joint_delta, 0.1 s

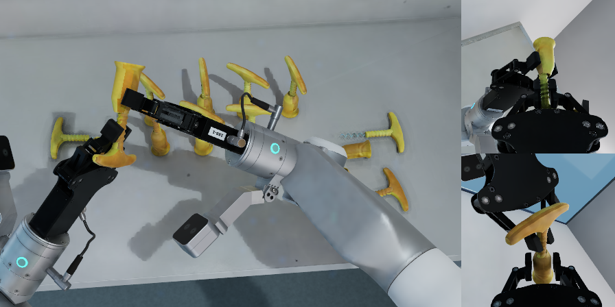R joints 63 13 -71 -49 -64 -22 -63, 531 99 354, 4 83 55, -61 -42 68, 27. L joints -12 25 14 -96 -113 28 -30, 502 117 334, 55 -59 59, -51 32 80, 10. Camera 149 1 870, 52 -1 -85, -1 -100 1

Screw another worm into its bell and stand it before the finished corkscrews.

R500499500500500500500473 L516522492459553457526490
